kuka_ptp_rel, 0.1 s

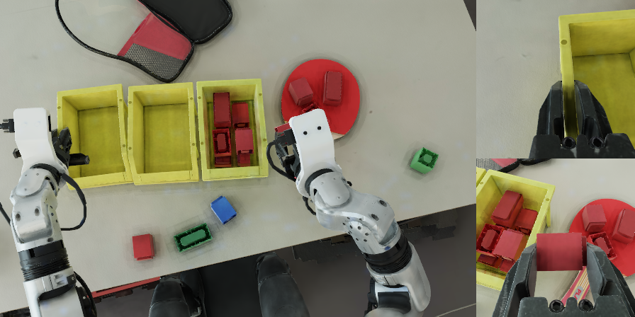R joints -25 -44 -3 -23 78 66 -38, 354 -185 132, 84 8 -53, 11 -99 2, 42. L joints -53 27 0 39 -13 47 -15, 468 200 72, 79 -11 -60, -14 -99 0, 11. Camera 145 -45 838, 26 -6 -96, -23 -97 0

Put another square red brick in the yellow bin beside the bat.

R: PTP_REL {A1 -1.98, A2 2.29, A3 0.89, A4 1.25, A5 1.84, A6 0.49, A7 -4.72}
R: GRIP(0.0)
L: GRIP(0.0)
